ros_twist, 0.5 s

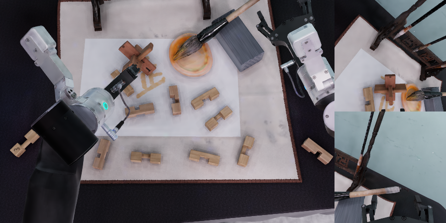R 588 -228 131, 95 30 -6, 30 -88 36, 70. L 467 83 104, 65 -26 -71, 34 -74 58, 28. Camera 143 -5 860, 31 1 -95, -3 -100 -2

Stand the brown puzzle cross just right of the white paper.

right_twist: {linear: {x: 0.000, y: 0.000, z: 0.000}, angular: {x: 0.00, y: 0.00, z: 0.00}}
right_gripper: {position: 0.070}
left_twist: {linear: {x: 0.055, y: -0.009, z: -0.055}, angular: {x: -0.02, y: 0.02, z: 0.00}}
left_gripper: {position: 0.028}
